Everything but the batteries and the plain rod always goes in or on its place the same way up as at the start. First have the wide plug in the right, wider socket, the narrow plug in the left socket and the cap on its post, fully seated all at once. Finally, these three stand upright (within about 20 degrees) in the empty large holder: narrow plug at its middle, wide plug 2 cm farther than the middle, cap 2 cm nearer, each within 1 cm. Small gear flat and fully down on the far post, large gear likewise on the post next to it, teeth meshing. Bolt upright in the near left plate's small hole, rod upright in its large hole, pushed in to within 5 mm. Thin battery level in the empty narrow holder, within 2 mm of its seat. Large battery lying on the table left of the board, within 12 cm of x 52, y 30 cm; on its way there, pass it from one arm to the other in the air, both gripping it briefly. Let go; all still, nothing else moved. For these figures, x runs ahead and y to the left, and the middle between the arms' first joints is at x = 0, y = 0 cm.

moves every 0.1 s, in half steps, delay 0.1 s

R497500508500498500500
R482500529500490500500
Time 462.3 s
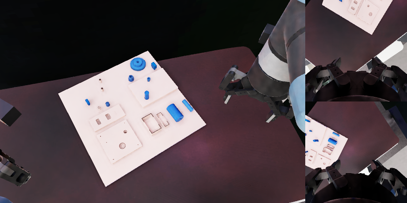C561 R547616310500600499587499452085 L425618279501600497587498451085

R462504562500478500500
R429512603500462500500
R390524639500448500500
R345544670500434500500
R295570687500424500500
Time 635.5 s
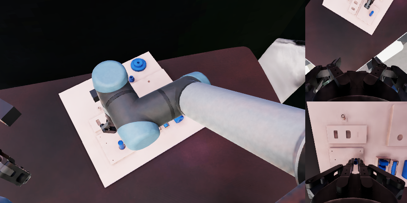C561 R473678323500600500585500553012 L425618279501600497587498451085

R502508499
R502508499
R501508497
R501508497
R501506497
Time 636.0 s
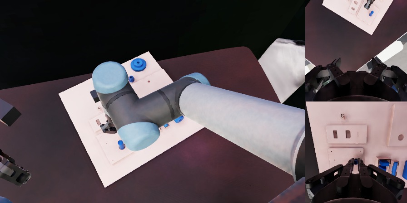C561 R473679323500600500585500553012 L425618279501600497587498451085

R501506497
R501502497
hold
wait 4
R502500499500500500514
R502500499500500500513
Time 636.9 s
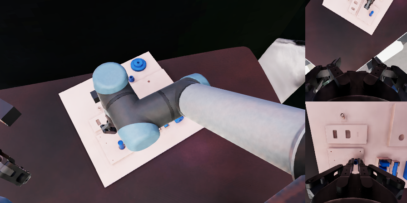C561 R473679323500600500585500553012 L425618279501600497587498451085

R502500499500500500513
R502500499500500500513
R502500499500500500510
R500498500
hold
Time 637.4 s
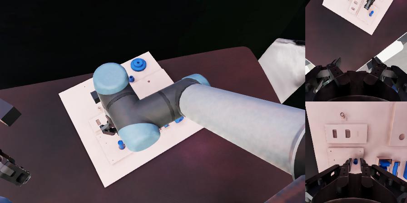C561 R473679323500600500585500553024 L425618279501600497587498451085

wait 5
R498488501
R498478501
R498472501500500500508
R498468501500500500508
R498474501500500500508
R498482501500500500508
R499490503
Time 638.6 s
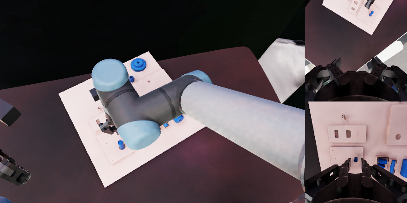C561 R473675323500600500585500553032 L425618279501600497587498451085

R499494503
hold
hold
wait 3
R497500523
R493498586
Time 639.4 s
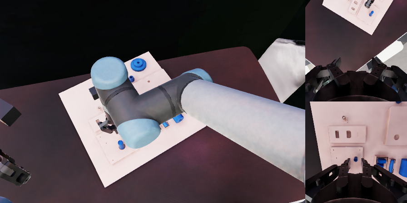C561 R473674323500600500585500553032 L425618279501600497587498451085

R493498666
R501504744
R504506712
R518512738
R530518731
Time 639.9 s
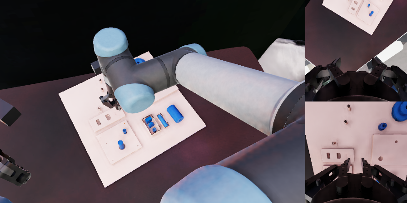C561 R472673347500600500585500553032 L425618279501600497587498451085

R535520701
R529518647
R522514591
R514512546
R507510521
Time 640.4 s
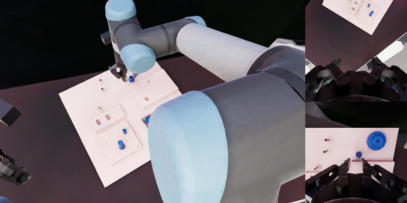C561 R476675373500600500585500553032 L425618279501600497587498451085

R504508509
R503508503
R503508501
R502508499
R502508499
R502508499
R502506499
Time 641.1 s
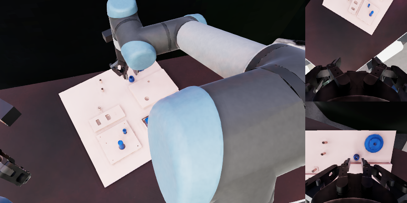C561 R476675375500600500585500553032 L425618279501600497587498451085

R502504499
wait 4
R501504502
R499508503
R500510504
R498512505
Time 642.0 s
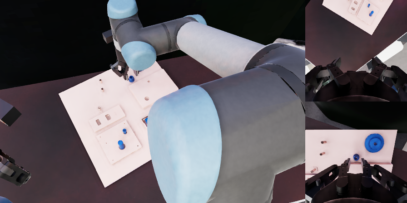C561 R476676375500600499585500553032 L425618279501600497587498451085

R500510504
R500508504
R500508504
R500508504
R499508503
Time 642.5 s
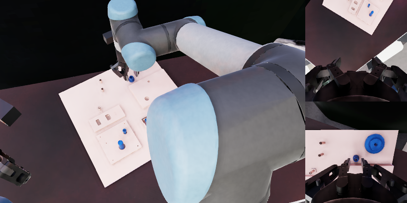C561 R476678376500600499585500553032 L425618279501600497587498451085

R499506503
R499506503
R499506503
R499508503
R499508503
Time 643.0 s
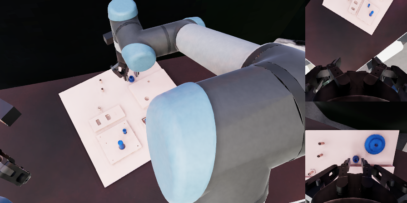C561 R476679376500600499585500553032 L425618279501600497587498451085

R499508503
R499508503
R499508503
R499508503
R499506503
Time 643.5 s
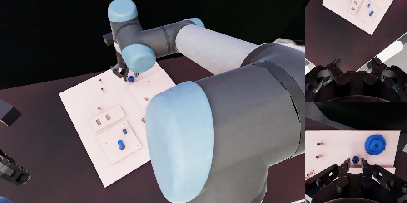C561 R476680376500600499585500553032 L425618279501600497587498451085

R499504503
hold
hold
R498498501
hold
R500496500500500500468
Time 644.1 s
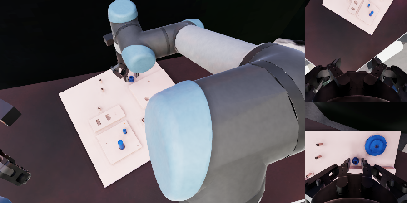C561 R476681377500600500585500553032 L425618279501600497587498451085

R499496498500500500468
R499498498500500500468
hold
R499498498500500500478
R499498498500500500486
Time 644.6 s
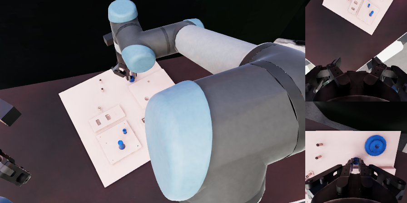C561 R476681377500600500585500553014 L425618279501600497587498451085

R499498498500500500486
R499498498500500500486
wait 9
R500490500
R500478500
R500480500
R501482502
R499488503
R500492504
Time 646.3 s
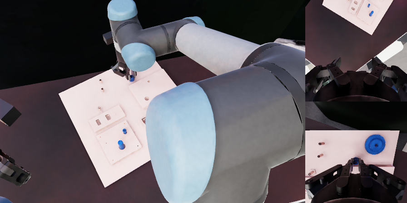C561 R476679376500600499585500553014 L425618279501600497587498451085

R500494504
R500496504
R500496504
hold
hold
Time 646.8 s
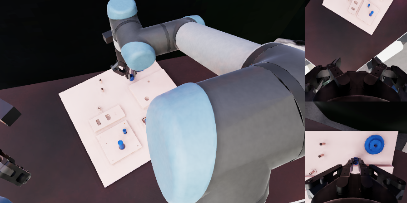C561 R476678376500600500585500553014 L425618279501600497587498451085

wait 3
R467496499
R389482491
R312470479
R293470470
R331478471
R385490476
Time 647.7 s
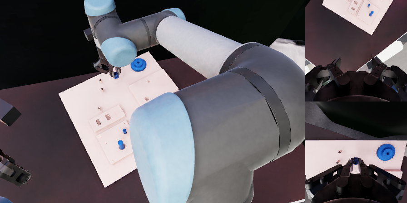C561 R459673376500600500585500553014 L425618279501600497587498451085

R436498484
R469504489
R487506495
R499508498
R506508499
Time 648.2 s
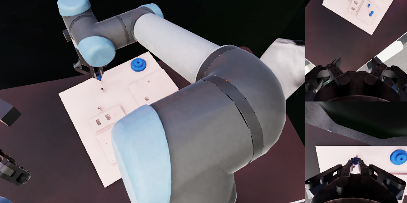C561 R447672373500600500585500553014 L425618279501600497587498451085

R509508500
R511508500
R512508502
R512508502
R512508502
R512508502
R512508502
R510512502
R510514502
R507516501
R504514500
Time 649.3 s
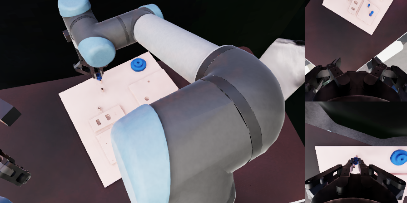C561 R447673373500600500585500553014 L425618279501600497587498451085

R503512501
R503512501
R501510502
R501510502
R501510502
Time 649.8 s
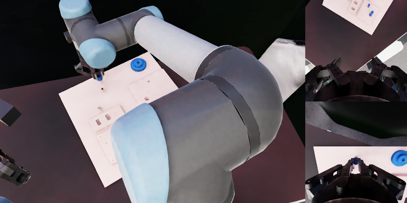C561 R448674373500600500585500553014 L425618279501600497587498451085

R501510502
R501510502
R501508502
R501508502
R501506502
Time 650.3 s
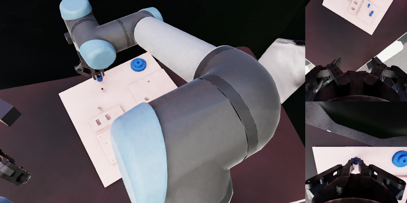C561 R447675374500600500585500553014 L425618279501600497587498451085

R501506502
R503506501
R503504501
R501504502
R503506501
R503506501
R501506502
R501506502
R500506500
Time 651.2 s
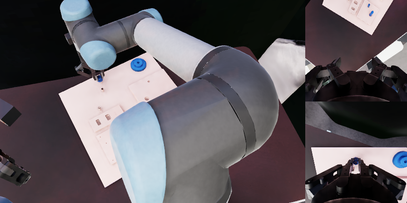C561 R447676374500600500585500553014 L425618279501600497587498451085

R500504500
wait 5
R502504499
R502504499
R502504499
R502506499
R502504499
hold
hold
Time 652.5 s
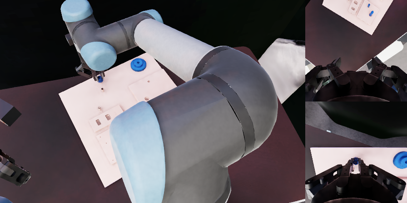C561 R447677374500600500585500553014 L425618279501600497587498451085

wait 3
R500502500
hold
R500504500
R500508500
R500508500
R500508500
R500508500
R498508501
R498506501
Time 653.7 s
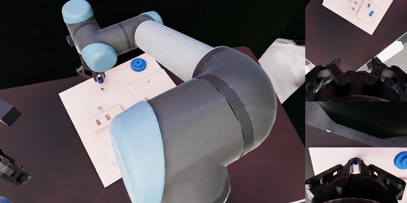C561 R448679374500600500585500553014 L425618279501600497587498451085

R498506501
R500506500
R500508500
R500508500
R500508500
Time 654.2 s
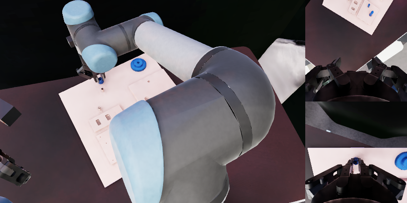C561 R448680374500600500585500553014 L425618279501600497587498451085

R500508500
R500506500
R498506501
hold
R498502501
